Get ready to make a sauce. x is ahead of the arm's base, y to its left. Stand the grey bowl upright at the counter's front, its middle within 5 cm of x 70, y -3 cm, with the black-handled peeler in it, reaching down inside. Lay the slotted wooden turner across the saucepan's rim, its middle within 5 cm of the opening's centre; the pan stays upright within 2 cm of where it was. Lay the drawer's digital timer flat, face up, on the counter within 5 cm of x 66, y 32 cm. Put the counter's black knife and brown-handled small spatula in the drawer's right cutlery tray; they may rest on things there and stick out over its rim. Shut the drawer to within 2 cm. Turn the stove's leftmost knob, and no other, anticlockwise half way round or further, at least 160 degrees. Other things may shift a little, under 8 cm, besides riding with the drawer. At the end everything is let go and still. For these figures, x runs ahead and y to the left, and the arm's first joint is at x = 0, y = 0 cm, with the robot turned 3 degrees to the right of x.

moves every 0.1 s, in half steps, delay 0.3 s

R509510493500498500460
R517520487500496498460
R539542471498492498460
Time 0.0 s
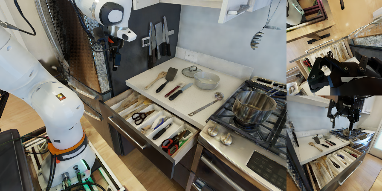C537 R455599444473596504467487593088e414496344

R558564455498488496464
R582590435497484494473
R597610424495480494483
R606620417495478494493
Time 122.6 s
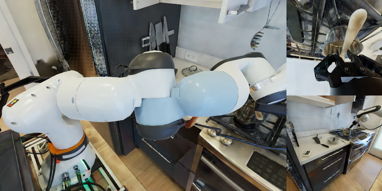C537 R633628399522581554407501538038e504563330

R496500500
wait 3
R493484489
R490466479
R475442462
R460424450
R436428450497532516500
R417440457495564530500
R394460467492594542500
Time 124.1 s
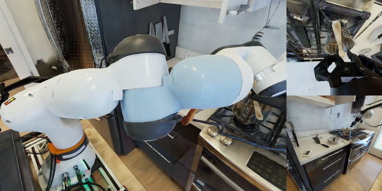C537 R626615392526583549423488563038e497548321

R379492441504632545500
R388498446515632539500
R392506451521634536500
R393516457527634532500
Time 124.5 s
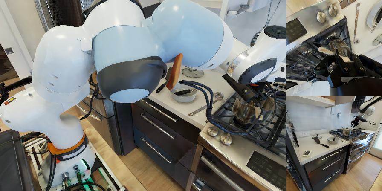C537 R609616390524591532477473594038e487528325

R395522459527634532500
R401528461529632533500
R409532466529632533500
R418540471529632531500e445454561
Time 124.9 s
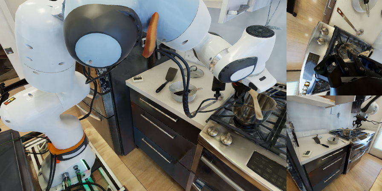C537 R596618386524593528544464583038e477515331

R428550476527632530500e459466559
R441562485527632530500
R451570492529630531500
R462578495531630531500
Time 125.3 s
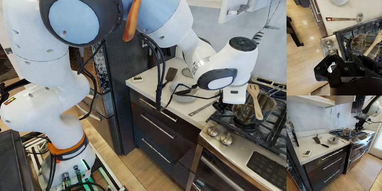C537 R586624381524593528586467539038e470509336

R470586497533628531500
R480576500528610526500
R488566505524590520500
R493540507515558511500
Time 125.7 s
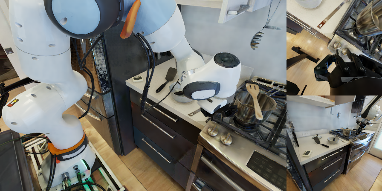C537 R578636378524594525593485467038e471509341

R497520510510534505500
R499506508506520503500
R499498508504514500500
R499498508504510498500
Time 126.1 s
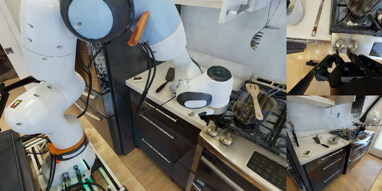C537 R576646378524594525573499432038e475512343

R499498510502508498500
R497498510e497496514
R495500508
R496498502
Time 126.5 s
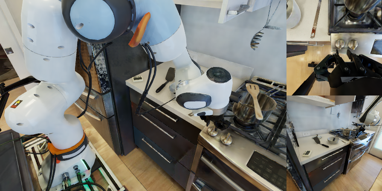C537 R576646378525594525570501428038e475512343

R496498498
R499496494
R499496494
R498496496
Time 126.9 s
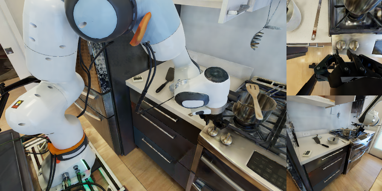C537 R576647380526593525568501427038e475512345

R496496500
R496496500
R498498502
hold
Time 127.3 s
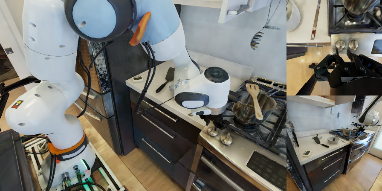C537 R576647379526593525567501426038e475512345

hold
hold
hold
hold
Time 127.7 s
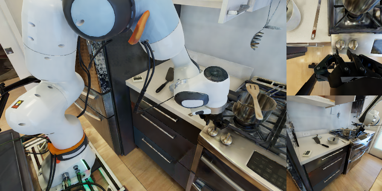C537 R576646379526593525568500426038e475511345

R508516505502500502494
R513530509502500502494
R519546514
R527558518
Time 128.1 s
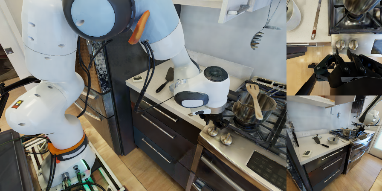C537 R576646379526593525568500427038e475512345

R533558519
R537556517
R535548513
R533542511
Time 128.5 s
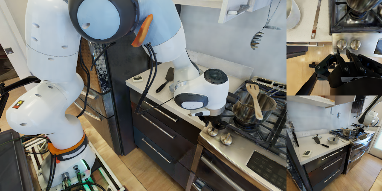C537 R575650380525594525568501427032e477513345

R529530509
R526522506
R522516504
R520514502
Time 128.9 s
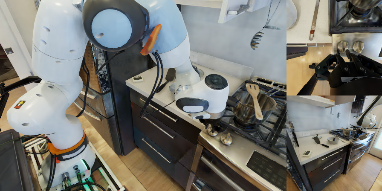C537 R577655382524594525568502427032e481517346

R520514502498500496468
R516514501498500498468
R512512503500502498471
R506506503500502500481
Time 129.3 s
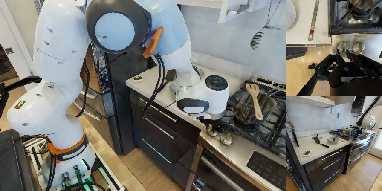C537 R578656382525593525569502427031e482518346

R502502504502502500491
R500496502502502500491
R500496502502502500491
hold
